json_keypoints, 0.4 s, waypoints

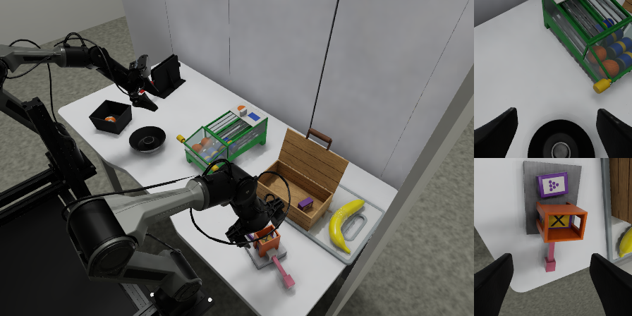R 204 -352 147, 23 -9 -97, 94 -22 25, 74. L 293 212 191, 52 -38 -77, -59 -81 0, 80. Camera -122 -603 836, 48 49 -73, 72 -70 0
{"right": {"points": [176.0, -340.4, 263.2, 159.5, -341.3, 135.3, 248.3, -362.1, 158.7]}, "left": {"points": [231.0, 257.7, 283.0, 263.8, 171.9, 191.2, 322.3, 252.5, 190.7]}}

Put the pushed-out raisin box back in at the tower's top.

{"right": {"points": [216.7, -311.5, 242.1, 183.7, -301.3, 117.8, 275.3, -324.5, 127.9]}, "left": {"points": [231.1, 257.6, 283.0, 263.6, 171.6, 191.1, 322.3, 252.5, 190.5]}}
